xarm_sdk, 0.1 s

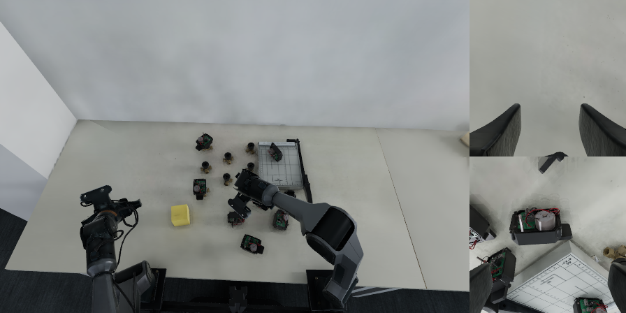R 295 -66 92, 29 -21 -93, 68 73 5, 92. L 197 386 171, 58 28 -77, 44 -90 0, 45. Camera -94 -2 937, 54 2 -84, 4 -100 0
right.set_servo_cartesian([295.0, -66.3, 91.6, 176.7, 20.7, 135.6])
right.set_gripper_position(789)
left.set_servo_cartesian([197.4, 386.2, 170.7, -179.8, -40.0, 25.8])
left.set_gripper_position(388)

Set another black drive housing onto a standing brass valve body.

right.set_servo_cartesian([289.1, -69.6, 81.6, 178.7, 20.4, 137.7])
left.set_servo_cartesian([197.4, 386.3, 170.6, -179.9, -40.0, 25.9])
left.set_gripper_position(389)
